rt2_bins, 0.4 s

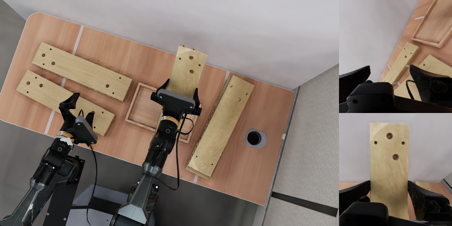R 384 -155 262, 89 1 -46, 1 -100 -1, 91. L 226 144 183, 88 0 -48, -42 -49 -77, 100. Camera 137 -197 1521, 12 4 -99, 33 -94 0

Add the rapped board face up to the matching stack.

0 132 151 126 129 89 136 126 137 117 132 174 144 96 0
